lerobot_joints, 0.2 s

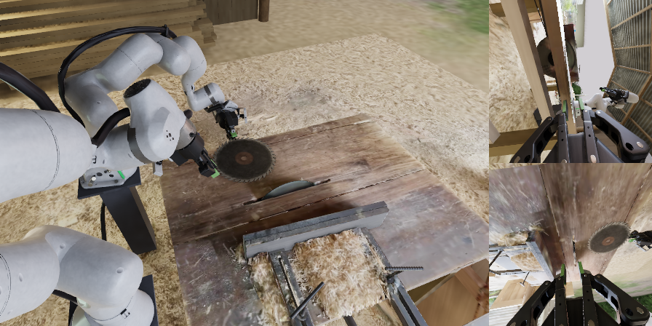R joints 52 -36 -11 -162 -36 140 -111, 329 -62 254, 42 0 -91, -1 100 0, 30. L joints 26 66 8 -88 -67 73 70, 513 335 5, 2 -100 0, 0 0 100, 28. Camera 228 -650 899, 22 66 -72, 95 -32 0
{"right_j1.pos": 52.2, "right_j2.pos": -35.9, "right_j3.pos": -10.6, "right_j4.pos": -161.8, "right_j5.pos": -36.3, "right_j6.pos": 139.6, "right_j7.pos": -111.2, "right_grip.pos": 35, "left_j1.pos": 26.1, "left_j2.pos": 65.9, "left_j3.pos": 7.7, "left_j4.pos": -88.2, "left_j5.pos": -66.8, "left_j6.pos": 72.5, "left_j7.pos": 70.5, "left_grip.pos": 32}

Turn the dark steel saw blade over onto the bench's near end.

{"right_j1.pos": 52.2, "right_j2.pos": -35.9, "right_j3.pos": -10.6, "right_j4.pos": -161.8, "right_j5.pos": -36.3, "right_j6.pos": 139.7, "right_j7.pos": -111.2, "right_grip.pos": 34, "left_j1.pos": 25.6, "left_j2.pos": 65.7, "left_j3.pos": 7.7, "left_j4.pos": -88.8, "left_j5.pos": -67.1, "left_j6.pos": 72.9, "left_j7.pos": 70.7, "left_grip.pos": 32}
